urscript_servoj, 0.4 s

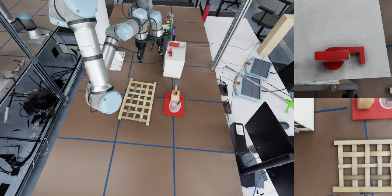R joints 42 -71 142 -123 117 65, 330 -302 302, 0 0 -100, -12 -99 0, 39. L joints -29 -153 -83 -88 -98 -63, 482 -98 188, 24 -11 -97, -16 -98 7, 14. Camera 422 -1125 1014, -3 57 -82, 100 8 1
servoj([0.7291, -1.2477, 2.4704, -2.1479, 2.0475, 1.1289]) # right
rq_move(141) # right
servoj([-0.5019, -2.6695, -1.4494, -1.5286, -1.7100, -1.1064]) # left
rq_move(215) # left

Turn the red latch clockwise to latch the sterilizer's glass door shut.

servoj([-0.5050, -2.6738, -1.4849, -1.4872, -1.7119, -1.1081]) # left
rq_move(152) # left
